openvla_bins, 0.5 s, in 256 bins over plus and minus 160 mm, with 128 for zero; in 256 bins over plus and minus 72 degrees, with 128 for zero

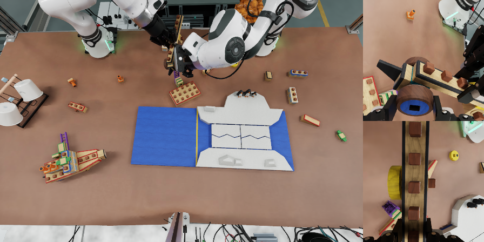R -41 -349 814, 51 25 83, 85 2 -53, 32. L -8 -268 799, -47 -20 86, -8 -96 -27, 51. Camera 936, -2 -33 -94

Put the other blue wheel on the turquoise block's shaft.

128 128 128 128 128 128 0 116 125 135 129 127 127 33
